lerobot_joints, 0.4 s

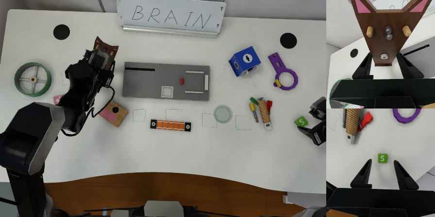R joints -31 117 -52 10 27 -65, 319 -444 52, 34 25 -91, 61 -80 0, 64. L joints -15 125 -49 -50 6 17, 490 213 101, 84 -14 -53, -32 -91 -27, 68. Camera 195 14 951, 17 1 -99, 3 -100 0
{"right_j1.pos": -31.2, "right_j2.pos": 116.6, "right_j3.pos": -52.5, "right_j4.pos": 10.3, "right_j5.pos": 26.9, "right_j6.pos": -65.4, "right_grip.pos": 66, "left_j1.pos": -14.8, "left_j2.pos": 124.8, "left_j3.pos": -48.8, "left_j4.pos": -50.3, "left_j5.pos": 5.6, "left_j6.pos": 16.6, "left_grip.pos": 70}

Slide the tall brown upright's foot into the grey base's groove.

{"right_j1.pos": -31.2, "right_j2.pos": 116.6, "right_j3.pos": -52.5, "right_j4.pos": 10.3, "right_j5.pos": 26.9, "right_j6.pos": -65.4, "right_grip.pos": 66, "left_j1.pos": -19.1, "left_j2.pos": 130.4, "left_j3.pos": -42.8, "left_j4.pos": -68.3, "left_j5.pos": 14.1, "left_j6.pos": 1.5, "left_grip.pos": 27}
